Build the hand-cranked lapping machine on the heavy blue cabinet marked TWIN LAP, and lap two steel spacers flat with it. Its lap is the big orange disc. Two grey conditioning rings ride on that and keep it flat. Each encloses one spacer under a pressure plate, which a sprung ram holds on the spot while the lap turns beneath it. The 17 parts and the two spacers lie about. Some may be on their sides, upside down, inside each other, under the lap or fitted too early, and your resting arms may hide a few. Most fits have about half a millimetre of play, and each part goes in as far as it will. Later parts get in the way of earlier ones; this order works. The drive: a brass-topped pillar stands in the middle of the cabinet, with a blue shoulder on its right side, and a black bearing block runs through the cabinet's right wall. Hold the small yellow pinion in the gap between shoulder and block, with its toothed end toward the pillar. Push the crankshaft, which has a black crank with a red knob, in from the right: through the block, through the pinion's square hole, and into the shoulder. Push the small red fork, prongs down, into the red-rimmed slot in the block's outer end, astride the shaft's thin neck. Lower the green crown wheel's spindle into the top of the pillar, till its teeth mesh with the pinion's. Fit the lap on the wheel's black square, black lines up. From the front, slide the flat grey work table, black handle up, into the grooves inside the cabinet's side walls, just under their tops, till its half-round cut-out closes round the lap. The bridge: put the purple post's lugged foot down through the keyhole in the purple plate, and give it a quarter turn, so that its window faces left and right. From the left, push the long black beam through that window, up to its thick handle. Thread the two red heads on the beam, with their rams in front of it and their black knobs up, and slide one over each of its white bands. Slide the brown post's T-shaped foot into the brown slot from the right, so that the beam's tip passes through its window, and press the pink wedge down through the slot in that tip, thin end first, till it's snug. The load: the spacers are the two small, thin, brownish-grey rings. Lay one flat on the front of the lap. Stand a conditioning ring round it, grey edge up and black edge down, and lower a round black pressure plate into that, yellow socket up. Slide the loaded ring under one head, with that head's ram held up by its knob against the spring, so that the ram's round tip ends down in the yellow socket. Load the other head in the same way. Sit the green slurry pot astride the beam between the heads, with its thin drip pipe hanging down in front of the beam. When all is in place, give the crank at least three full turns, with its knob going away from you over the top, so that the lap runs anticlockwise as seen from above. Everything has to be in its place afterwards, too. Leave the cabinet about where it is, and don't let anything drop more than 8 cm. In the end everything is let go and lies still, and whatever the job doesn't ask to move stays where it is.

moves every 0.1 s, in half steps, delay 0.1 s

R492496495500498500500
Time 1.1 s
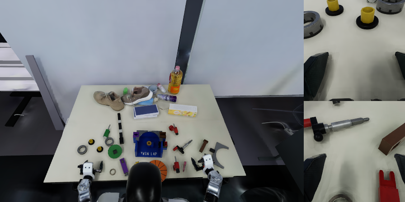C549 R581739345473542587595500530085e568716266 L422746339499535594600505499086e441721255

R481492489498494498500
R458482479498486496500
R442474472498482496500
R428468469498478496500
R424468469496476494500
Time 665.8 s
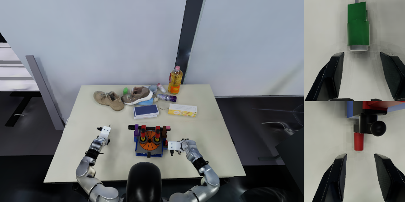C549 R548735358475590536503463593033e573688297 L431742376491578562595525482046e431695308

L489498539510500503500
L490490533510500503500
L494484525510500503500
L499480520510502501500
L501478518508502501460
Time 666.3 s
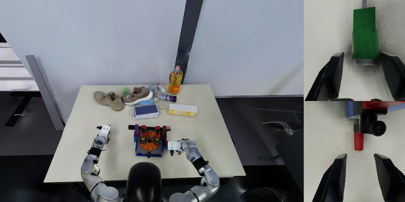C549 R548735358475590536503463593033e573688297 L430745380491577563595526483046e434696311

L501478516508502501460
L501476516508500501469
L501476516508502501470
L501476516508502501470
L503476516508502501470
L501476516510500501490
L501476516508502501490
L501472516508502501490
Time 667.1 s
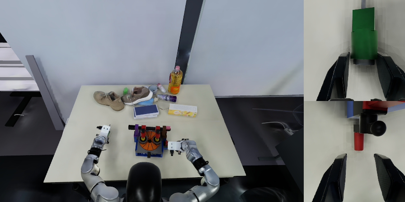C549 R548735358475590536503463593033e573688297 L430746380491577563595526482032e434696311

L501466516508500501490
L499452516510500503490
L501438518510500501490
L505430518512502499490
L507432518510502499490
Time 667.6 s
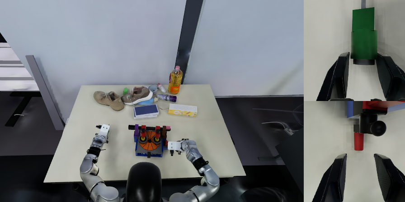C549 R548735358475590536503463593033e573688297 L429742380489577562595527483032e434694311

L509442515510502499490
L507450516510502499490
L505462516510502499490
L505466518510502499490
L505470518510502497490
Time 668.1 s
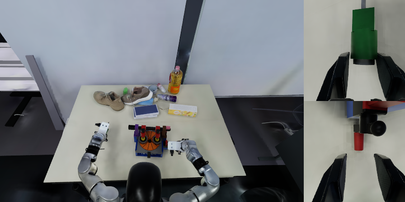C549 R548735358475590536503463593033e573688297 L429736380490577562595527482032e433691311

L505472518510500499490
L503472516510500499490
L501472518510500499490
L505472518510502499490
L503472518512502499490
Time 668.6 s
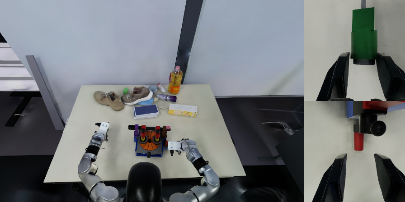C549 R548735358475590536503463593033e573688297 L429736380490578562595526482032e433691311

L505472518510502499490
L505472518510502499490
L501474516510500501490
L503476516510500499490
L503474516510500499490
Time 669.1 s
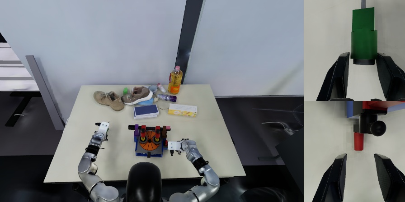C549 R548735358475590536503463593033e573688297 L429736380490577562595526482032e433691311

L505476516510502499490
L505476516510502499490
L505474516510502499490
L505476516510502499490
L503476516510502499490
L503476516510500499490
L503476514510500499490
L503476514510500499490
L505476514508502499490
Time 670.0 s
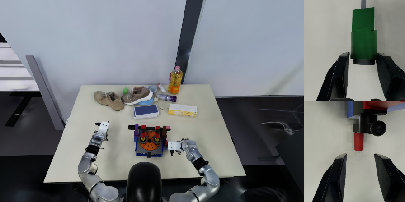C549 R548735358475590536503463593033e573688297 L429736380490577563595527483032e433691311

L501476516508502499490
L501476514508500499490
L499474516510500501490
L503472518512500501490
L505474518510502501490
